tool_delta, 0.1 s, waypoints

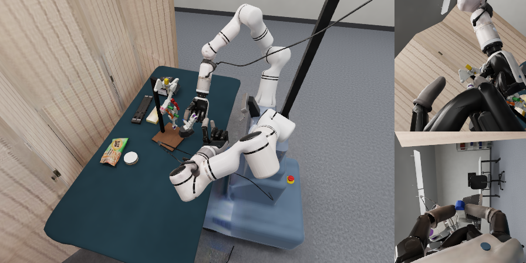R -55 688 639, -52 -9 -85, 1 99 -11, 13, tips 14 97 113, 4 114 148, -8 77 94, -25 82 78, -43 76 77. L 44 610 564, -40 -26 88, 47 77 44, 38, tips 21 92 122, 45 124 143, 34 76 79, 51 74 70, 61 81 51. Camera 1053, 0 76 64, 100 0 0

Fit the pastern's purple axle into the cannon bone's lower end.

R501501500500500500487t500500501i500499500l500500500 L488505503498484489497m500500500
